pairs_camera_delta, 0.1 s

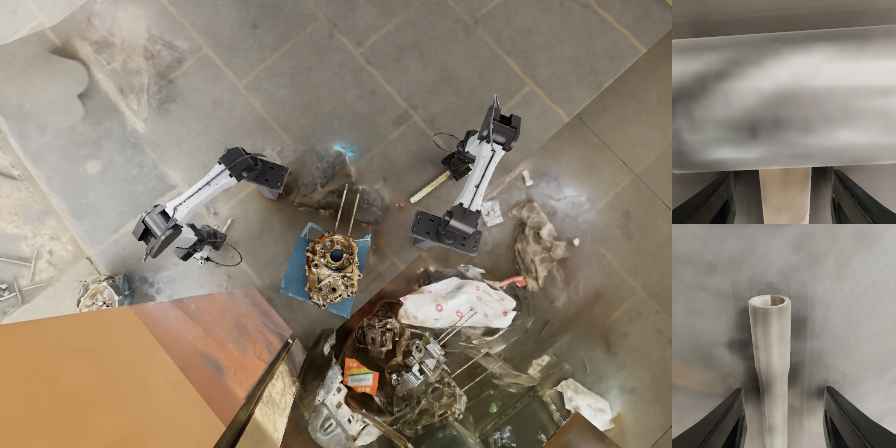R -468 55 1531, 4 5 100, -89 -45 6, 46. L 467 -216 1563, 2 12 99, 60 79 -11, 55. Camera 1542, 0 -12 -99

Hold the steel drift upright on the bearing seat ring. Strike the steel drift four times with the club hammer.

R: position x=+5 y=-1 z=+0 rotation rx=+0.7 ry=+0.5 rz=+0.0 grip=-1 | L: position x=-2 y=+2 z=+0 rotation rx=+0.2 ry=-1.7 rz=-0.3 grip=-1
